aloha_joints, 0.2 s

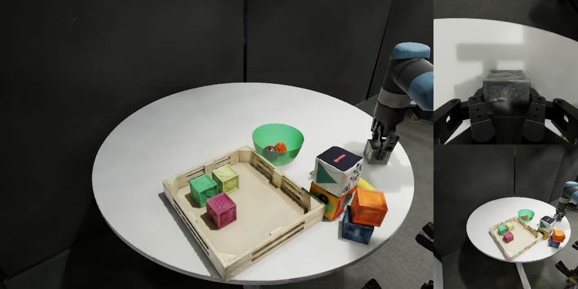R joints -219 -59 114 -145 -90 94, 507 -244 37, 0 0 -100, -72 69 0, 49. Camera 208 521 555, 69 -45 -57, -57 -82 -5
[-3.830, -1.026, 1.981, -2.526, -1.573, 1.646, 0.58]

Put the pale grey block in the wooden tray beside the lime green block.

[-3.817, -1.080, 1.970, -2.459, -1.573, 1.659, 0.11]
